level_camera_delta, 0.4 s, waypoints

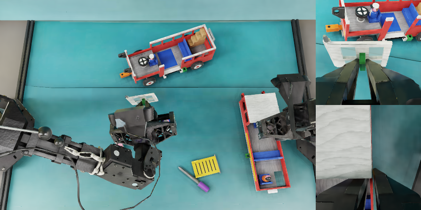R 321 763 149, 0 100 -1, 100 0 10, 3. L -42 676 207, -1 47 88, 98 -17 10, 6. Camera 809, -1 96 29, 100 1 0

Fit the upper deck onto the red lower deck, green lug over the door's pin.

R466455523502489501497 L500500500500500500494
